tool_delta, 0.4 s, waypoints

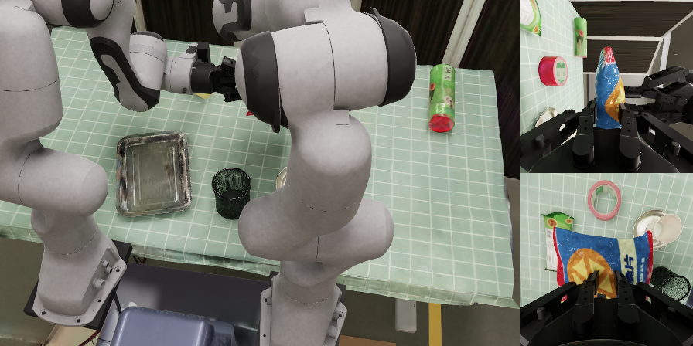R 29 912 927, 0 100 1, -1 1 -100, 24. L -11 949 937, 99 0 -15, -1 -100 0, 29. Camera 1155, 0 82 58, 100 0 0

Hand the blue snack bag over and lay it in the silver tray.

R513536454500500502501 L489500488503501499501
